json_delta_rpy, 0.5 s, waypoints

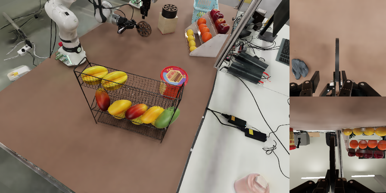R 266 -57 142, 100 7 0, -7 100 -1, 10. L 315 -39 236, 0 -2 -100, 5 -100 2, 49. Camera 855 -1143 871, -23 54 -81, 88 47 6

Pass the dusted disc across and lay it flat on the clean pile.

{"right": {"position": {"x": -0.2, "y": 0.1, "z": 0.0}, "rotation": {"roll": 0.1, "pitch": 0.1, "yaw": 0.0}, "grip": 0.00}, "left": {"position": {"x": 6.7, "y": -17.7, "z": -7.4}, "rotation": {"roll": 1.2, "pitch": 0.4, "yaw": 0.3}}}
